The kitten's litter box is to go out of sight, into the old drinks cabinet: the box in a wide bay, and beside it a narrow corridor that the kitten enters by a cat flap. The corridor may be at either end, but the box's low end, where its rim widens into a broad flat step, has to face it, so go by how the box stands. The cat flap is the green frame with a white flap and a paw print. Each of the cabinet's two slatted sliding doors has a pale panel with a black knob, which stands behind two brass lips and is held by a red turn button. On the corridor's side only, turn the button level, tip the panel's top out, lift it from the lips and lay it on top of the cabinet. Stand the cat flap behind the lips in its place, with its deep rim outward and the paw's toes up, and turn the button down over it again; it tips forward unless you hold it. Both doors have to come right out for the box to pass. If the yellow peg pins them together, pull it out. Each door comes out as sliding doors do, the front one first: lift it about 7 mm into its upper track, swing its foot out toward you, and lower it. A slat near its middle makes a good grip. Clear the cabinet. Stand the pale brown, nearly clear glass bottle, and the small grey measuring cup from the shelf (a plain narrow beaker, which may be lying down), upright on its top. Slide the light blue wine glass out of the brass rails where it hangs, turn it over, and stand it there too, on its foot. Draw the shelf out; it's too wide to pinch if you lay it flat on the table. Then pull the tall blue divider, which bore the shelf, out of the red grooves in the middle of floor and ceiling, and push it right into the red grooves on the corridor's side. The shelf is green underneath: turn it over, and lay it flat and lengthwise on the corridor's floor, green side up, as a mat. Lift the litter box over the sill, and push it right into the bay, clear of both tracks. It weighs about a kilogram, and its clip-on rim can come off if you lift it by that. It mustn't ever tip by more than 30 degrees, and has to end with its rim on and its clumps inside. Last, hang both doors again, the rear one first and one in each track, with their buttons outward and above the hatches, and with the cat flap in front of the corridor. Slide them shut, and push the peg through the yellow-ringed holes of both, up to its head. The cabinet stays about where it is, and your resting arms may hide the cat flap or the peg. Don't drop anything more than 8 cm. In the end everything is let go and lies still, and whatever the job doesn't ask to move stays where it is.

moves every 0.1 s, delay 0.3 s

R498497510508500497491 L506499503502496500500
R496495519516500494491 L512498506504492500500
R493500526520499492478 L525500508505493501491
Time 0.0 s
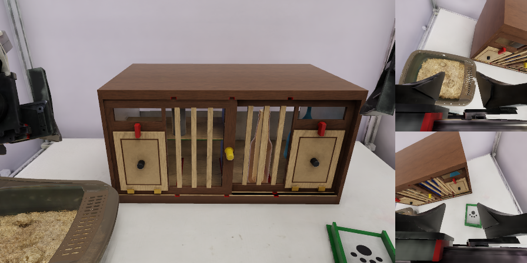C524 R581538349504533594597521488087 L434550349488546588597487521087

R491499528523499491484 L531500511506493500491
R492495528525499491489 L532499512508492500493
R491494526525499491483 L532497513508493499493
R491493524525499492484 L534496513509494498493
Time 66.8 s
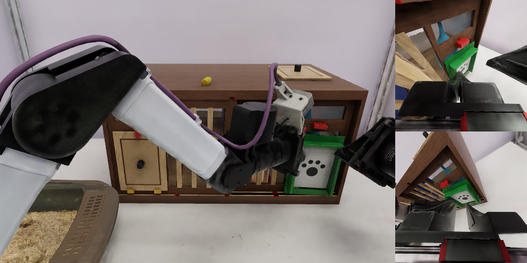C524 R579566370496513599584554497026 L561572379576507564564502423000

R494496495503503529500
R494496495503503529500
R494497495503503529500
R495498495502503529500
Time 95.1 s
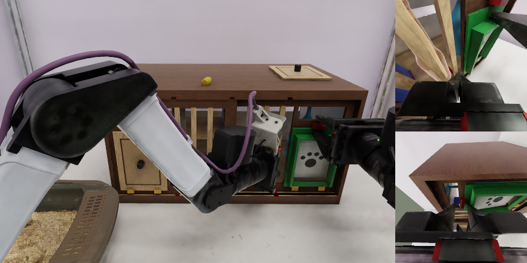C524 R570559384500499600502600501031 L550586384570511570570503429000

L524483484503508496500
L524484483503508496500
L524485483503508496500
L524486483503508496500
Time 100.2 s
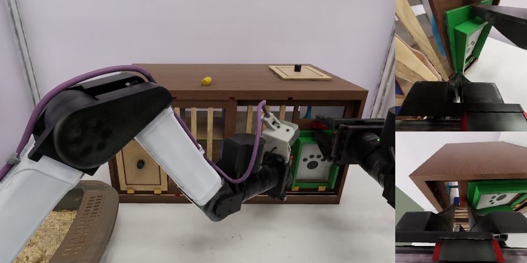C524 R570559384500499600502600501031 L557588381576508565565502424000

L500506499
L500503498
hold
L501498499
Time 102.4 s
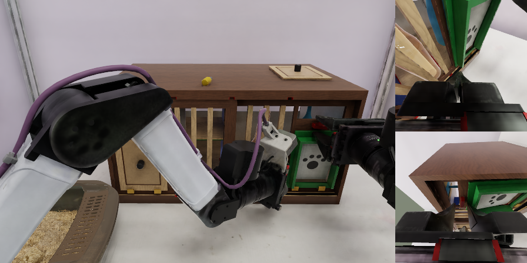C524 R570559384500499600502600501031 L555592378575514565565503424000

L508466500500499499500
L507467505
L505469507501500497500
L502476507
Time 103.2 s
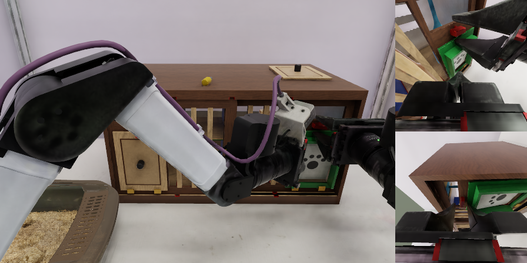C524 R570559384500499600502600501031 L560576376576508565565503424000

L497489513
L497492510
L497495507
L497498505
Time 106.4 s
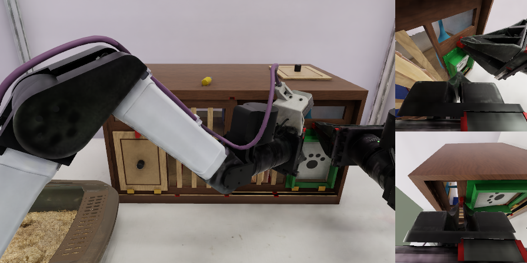C524 R571560384500499600507600501009 L560573379576507565565502424000

R503499502501503442500
R503499502500503441500
R503498502500503441500
R503498502500503441500
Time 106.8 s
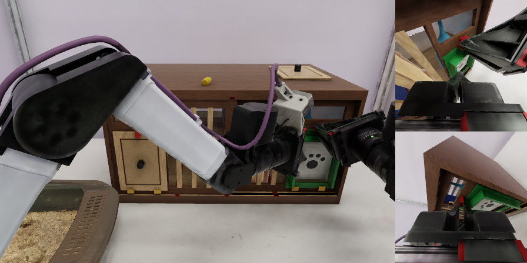C524 R571559384498498600550587502009 L561573379576507565565502424000

R503498501500503441500
R503498501500503440500
R502498501500503440500
R502497501500503456500
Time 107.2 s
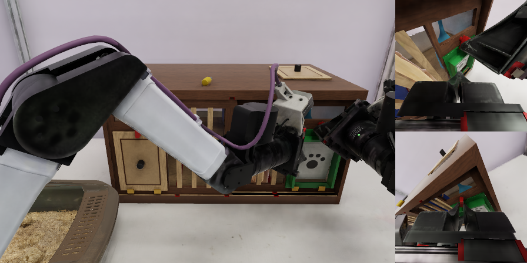C524 R571559384498498600587549503009 L560573379576507565565502424000

R502497501499502472500
R501497501499501486522 L498497491501497498500
R501497502499502493522 L495494482502495497500
R500497502499501496517 L481494477503489496514
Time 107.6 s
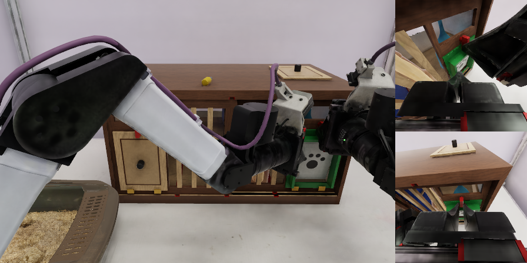C524 R571558384498498600600502502009 L560573379576507565565502424000

R499495502 L468494474503485496507
R498494502 L463496475502484496506
R498497495500500501500 L460499480502484496500
R499501488499501502500 L457503486501484497500
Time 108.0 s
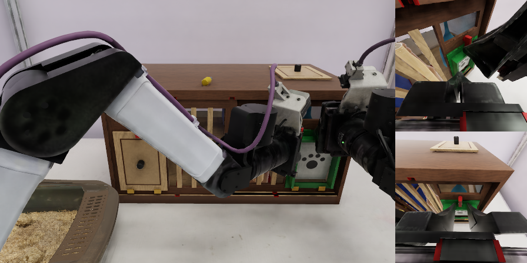C524 R572559384499500600600492501030 L556571377571505571571503429005

R501504482498501503500 L454508489501483497500
R503507473498502504500 L453510489500483498508
R504513466496502505500 L453509488500483498508
R503516462496502505500 L454509487500483498506
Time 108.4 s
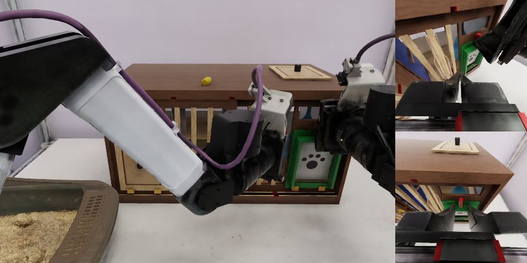C524 R571557383499500600600492501030 L544569373558502582582503442005

R498520466494501505500 L454508486501483498505
R493525472493501504500 L454510486501483498505
R490531477490501504500 L453512487500484499500
R490533483490501503500 L453513487500484499505
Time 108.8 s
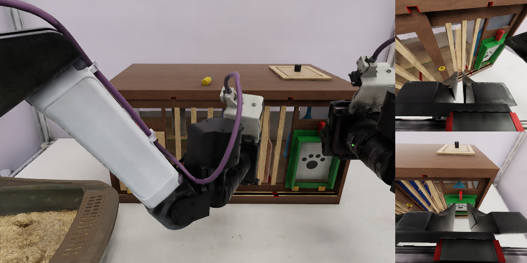C524 R572555374500498600600494500030 L529569372541500591591502459013

R492529487491501502500 L452512487500484499500
R494524491493501502500 L454512487500484499500
R497520493495501502500 L454514487500485501505
R500517495496501502500 L453515487499485501500
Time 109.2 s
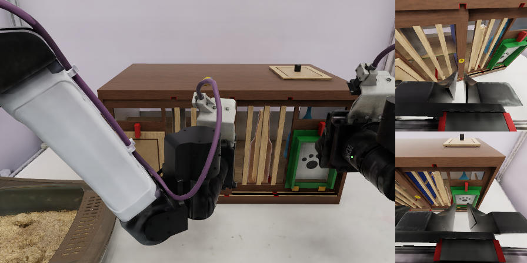C524 R567559368498503600600496502030 L514570370523498597597501477019

R502516496496501502500 L459516487499488502500
R502516497496501502500 L470515499499492503500
R501515497496500501500 L481514511499495504500
R501514497497500501500 L486515518498498505500
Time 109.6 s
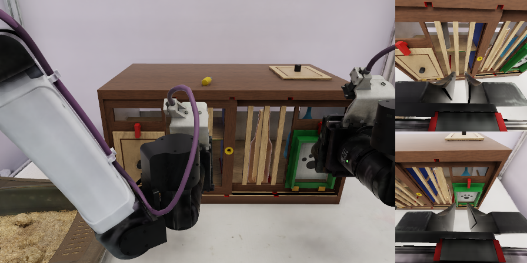C524 R565560367499505600600496502030 L501570368507496600600499493025

R501513497 L491518518497500506500
R501509498 L499519514497502506500
R500503500 L507519511497505506500
R500498501 L509520509496506507500
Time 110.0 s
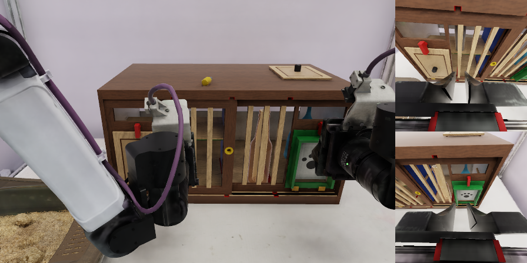C524 R566563367499507600600497501030 L492570371496495600600496504025

R500497501 L509519509496506507500
R500497501 L509519509496506507500
R500497501 L510521509496506507500
R500497501 L509524508495506508500
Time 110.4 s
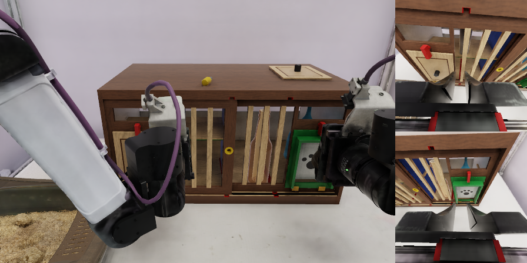C524 R566565366499509600600497501030 L490569375493494600600496506025

R499497500 L509525506495506508500
R499497500 L509523503495506508500
R499498500 L510523501495506508500
L510523499495506508500
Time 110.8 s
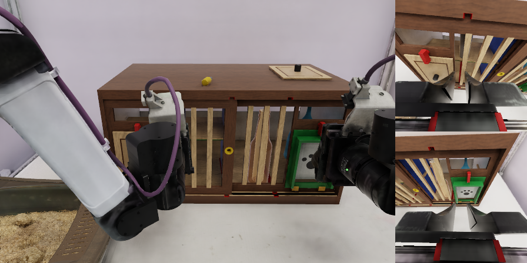C524 R566565366499508600600497501030 L490568378493494600600495507025

L510524499495506508500
L510524499495506508500
L509522499495505507500
L506514499497503505500
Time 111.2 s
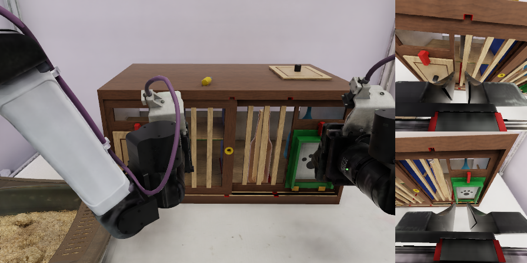C524 R566565366499508600600497501030 L490568379493493600600495506025

L503506498498502503500
L502501499
hold
L500498499
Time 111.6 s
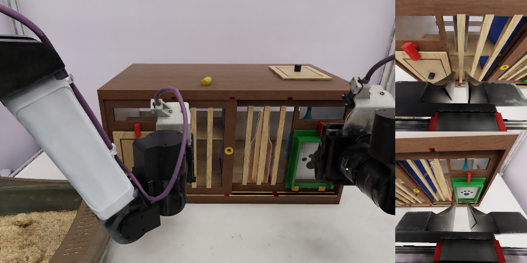C524 R566564366499508600600497501030 L492574379498497600600501502025

L500497499
L500497499
L500497499
L499497500
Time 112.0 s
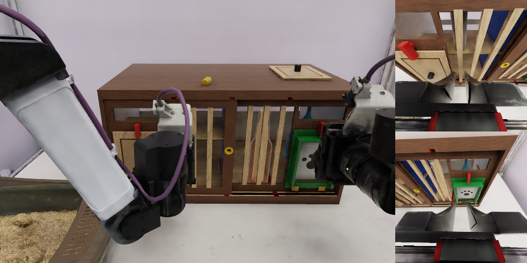C524 R566564366499508600600498501030 L492575379499498600600503502025

L499497500
L498497500
L499497500
L502497505
L504498510
L505498511501501499500
L504502511
L501508511
L501509513
L502508513499500502500
L502508509
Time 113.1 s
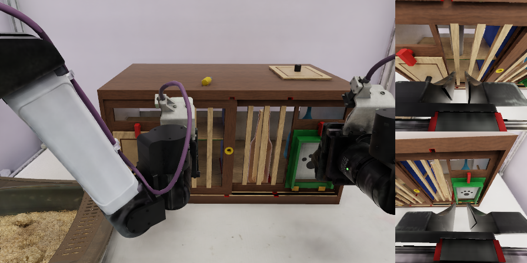C524 R566564366499508600600498501030 L494572381499496600600500501025

L501509506
L496510504
L493510504
L494510504
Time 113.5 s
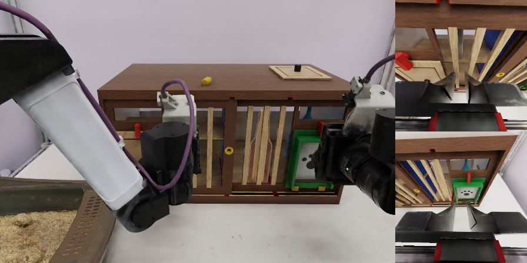C524 R566564366499508600600498501030 L494572383498496600600500502026

L494510503
L496510502
L496510501
L496510501
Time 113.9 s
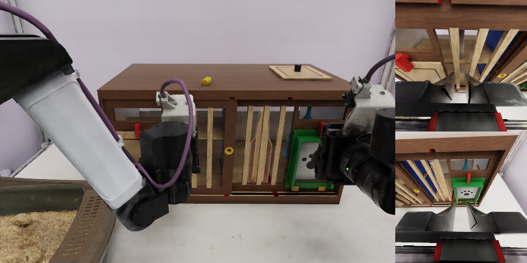C524 R566564366499508600600498501030 L494572384498496600600500502026

L496510501
L496510501
L497510500
L498509499
L499506499
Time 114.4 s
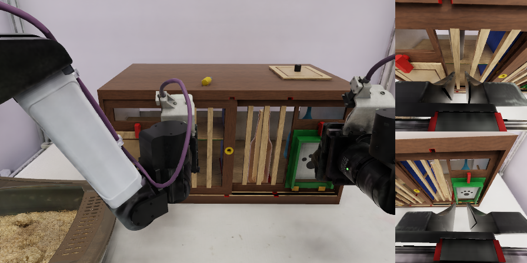C524 R566564366499508600600498501030 L493572384498496600600500502026

L500502499
hold
hold
hold
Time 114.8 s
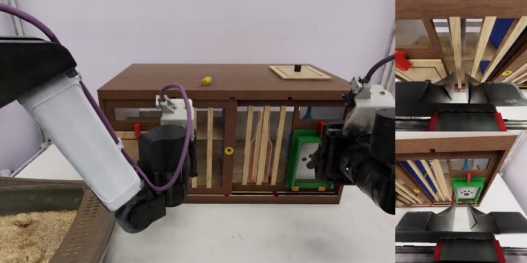C524 R566564366499508600600498501030 L493574384499498600600502501026

L500499500500500499474
L500499500500500499474
L500499500500500499484
L500499500500500499490
L500499500500500500490
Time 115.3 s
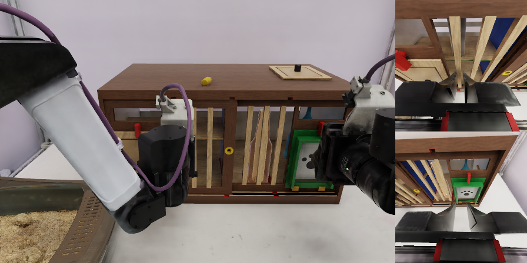C524 R566564366499508600600498501030 L493574384499498600600502501013

L500499500500500500490
L507500500500499500490
L514501500499498501490
L520500500
L523499502
L524499501
L521499501
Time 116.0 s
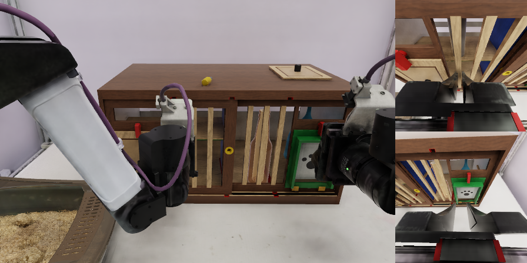C524 R566564366499508600600498501030 L493574384498497600600502502011

L517499500
L517495501500501500490
L518491501501502499490
L517491501
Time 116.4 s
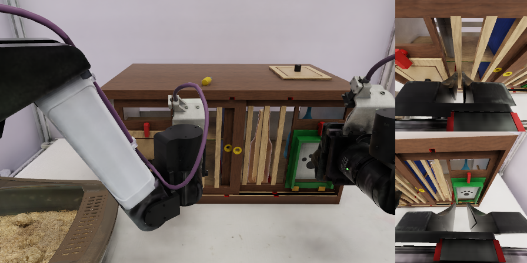C524 R566564366499508600600498501030 L498574385497498600600502503011

L515491501
L513492501
L512492501
L512492501
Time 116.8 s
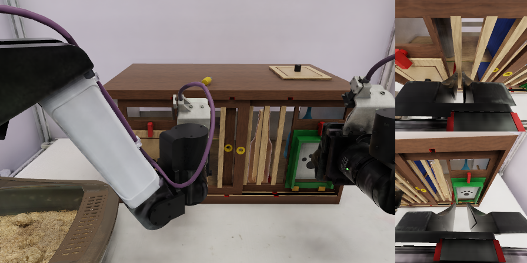C524 R566564366499508600600498501030 L499574385497498600600502503011

L512492501
L511492501
L507492501
L503493501
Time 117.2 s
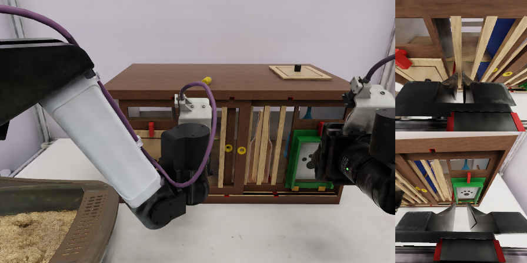C524 R566564366499508600600498501030 L500574385497498600600503503011

L501493501
L501493501
L501494501
L501494501
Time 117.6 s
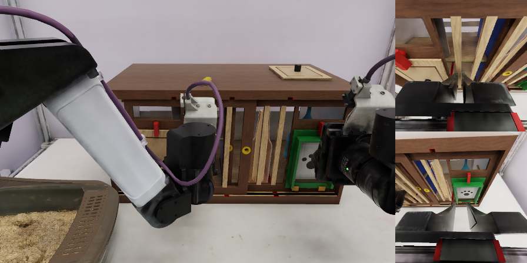C524 R566564366499508600600498501030 L502574385498499600600503502011

L501494501
L501494501
L501494500
L501494500
L500494500
L500495501
L500495501
L500495500
L500495500
L500496500
L500496500
L500497500
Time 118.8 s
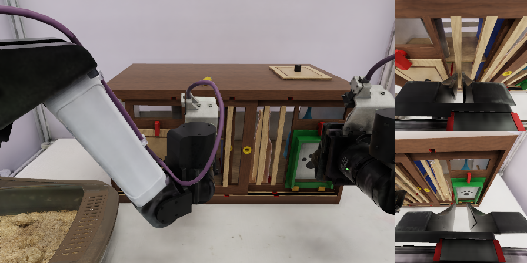C524 R566564366499508600600498501030 L503573385499498600600503502011

L500498500
L498502499
L499502499
L498502499
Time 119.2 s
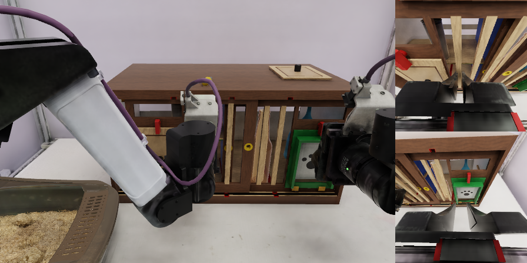C524 R566564366499508600600498501030 L503572385499497600600501501011

L498502499
L498502499
L498502499
L498502499
L498502499
L500495500501500499490
L502488501504500497490
L501488501503500497490
L501488501503500497490
L501488502503500497490
L501489501503500497490
L501488498503500497490
L501489495503499497490
L500489493503499497490
L499490490503499497490
L500493487502500498490
L500497485500500498490
L500505485496500499490
L499514486492500500490
L499524486489500501490
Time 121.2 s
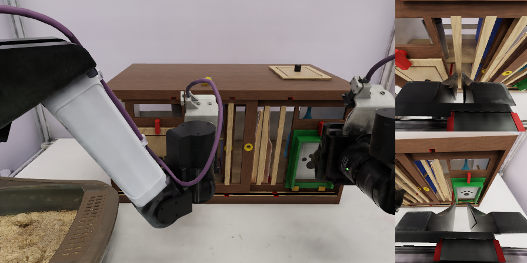C524 R566564366499508600600498501030 L503572384499497600600501501011

L498532487488500501490
L498538488488500502490
L497536489489499503490
L494536488489499506490
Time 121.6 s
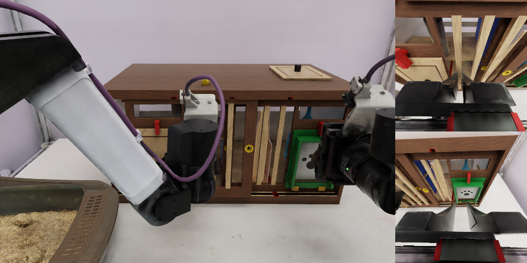C524 R566564366499508600600498501030 L504572382499501600600500501011

L492536488489499508490
L491533489490499508490
L491520489491499508490
L492508488493499506490
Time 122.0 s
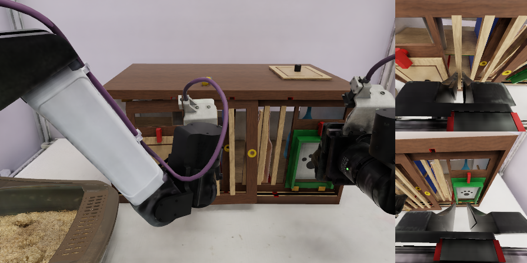C524 R566564366499508600600498501030 L505576380500506600600496500011

L492506489494499506490
L492509491495499506490
L494514494495499505490
L495515494496499504490
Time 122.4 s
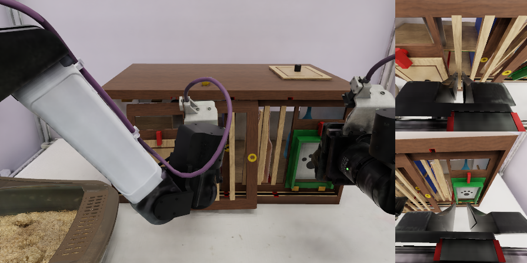C524 R566564366499508600600498501030 L505576379501510600600497500011

L495515494496499504490
L495514495496499505490
L494514495496499505490
L494513496497499505490
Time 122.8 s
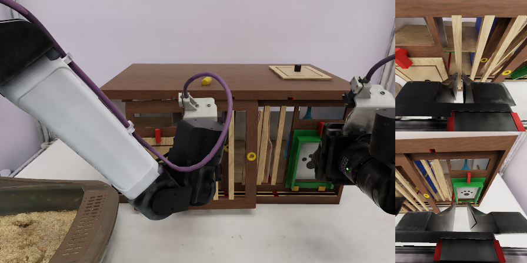C524 R566564366499508600600498501030 L504576378500511599600498500011

L494510497498498504490
L494507499499498503490
L495504500
L496502501
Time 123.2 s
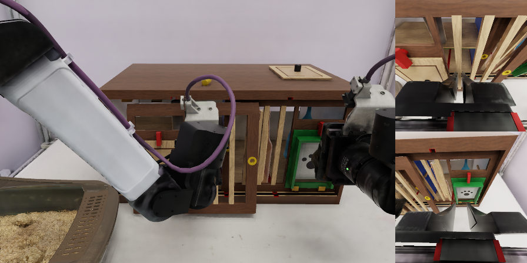C524 R566564366499508600600498501030 L504578377501513599600500499011

L497502501
L498501501
L499501501
hold
